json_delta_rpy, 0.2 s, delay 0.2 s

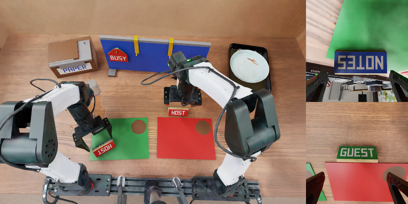R 305 -110 90, 0 0 -100, -2 -100 0, 94. L 153 206 53, -44 -27 -85, 53 -85 -1, 94. Camera -47 1 799, 45 0 -89, 1 -100 1

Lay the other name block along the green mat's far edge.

{"left": {"grip": 1.00}}
